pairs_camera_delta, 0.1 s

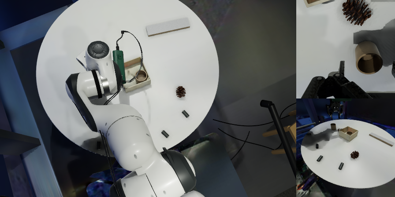R -220 -73 1144, -19 24 95, 9 97 -23, 73. Camera 1212, 0 -25 -97

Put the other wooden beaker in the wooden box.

position x=-21 y=-7 z=+8 rotation rx=+0.0 ry=+5.3 rz=-2.4 grip=-1
